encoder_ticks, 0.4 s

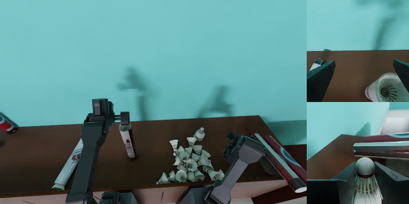R joints -41 125 37 67 22 12, 299 -577 165, 40 -86 -33, -91 -40 -7, 25. L joints 1 69 74 -44 -1 1, 351 237 442, 77 3 -64, 1 -100 -2, 86. Camera -89 48 983, 70 -3 -71, -5 -100 -1
1583,3466,2470,2806,2304,2190,25,2054,2836,2887,1547,2040,2059,86

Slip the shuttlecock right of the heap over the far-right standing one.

1587,3560,2469,2934,2310,2128,22,2054,2836,2887,1547,2040,2059,86
